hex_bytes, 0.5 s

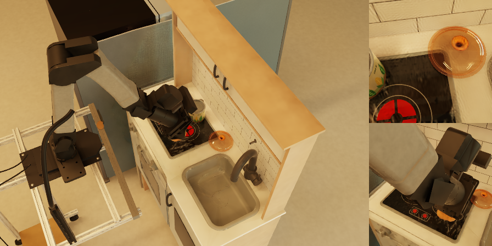R -14 1081 771, 63 75 21, 34 -1 -94, 21. Camera 1139, 0 80 60, 100 0 0

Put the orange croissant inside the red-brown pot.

8E84C67C0904849704F2D
